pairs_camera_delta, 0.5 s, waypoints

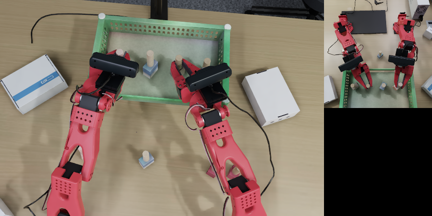R 31 -93 737, -35 -72 59, 93 -36 12, 14. L -82 -111 727, 25 -64 73, -94 -33 3, 15. Camera 831, 2 -36 -93

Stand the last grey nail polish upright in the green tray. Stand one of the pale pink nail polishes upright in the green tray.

R: position x=+1 y=-1 z=-1 rotation rx=+0.0 ry=+0.1 rz=+0.3 grip=+19 | L: position x=-1 y=+0 z=+0 rotation rx=+0.1 ry=-0.2 rz=-0.3 grip=+17
